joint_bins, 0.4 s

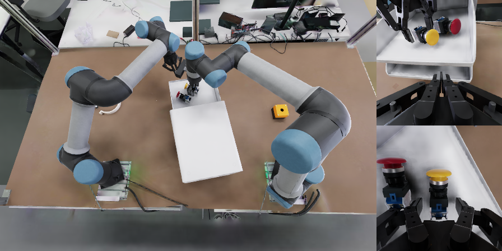R joints -208 -64 76 -102 -90 -26, 438 -1 247, 1 0 -100, 91 -42 1, 58. L joints -147 -38 42 -57 -135 145, 556 101 231, -75 -35 -56, -34 93 -12, 1. Camera -43 -1 1033, 32 4 -95, 0 -100 -5

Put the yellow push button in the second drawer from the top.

128 128 128 128 128 127 54 128 128 128 128 128 128 0
